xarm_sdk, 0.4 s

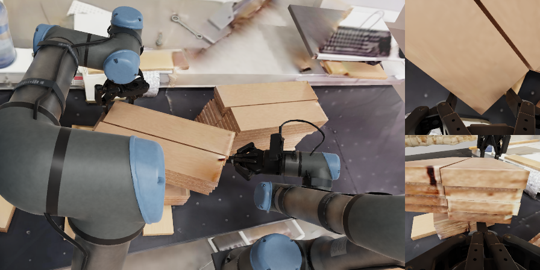R 310 -276 174, 41 79 -46, 88 -47 0, 1. L 525 13 159, -13 -3 -99, -21 98 0, 74. Camera -100 216 1007, 47 -41 -78, -27 -91 32
right.set_servo_cartesian([309.5, -276.0, 173.9, -179.7, -62.7, 61.9])
right.set_gripper_position(7)
left.set_servo_cartesian([525.3, 12.7, 158.6, -179.8, -8.0, -167.7])
left.set_gripper_position(721)

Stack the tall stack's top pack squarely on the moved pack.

right.set_servo_cartesian([306.0, -272.7, 153.4, -179.9, -63.1, 62.1])
right.set_gripper_position(6)
left.set_servo_cartesian([523.3, 15.4, 159.0, -179.8, -7.9, -168.3])
left.set_gripper_position(719)
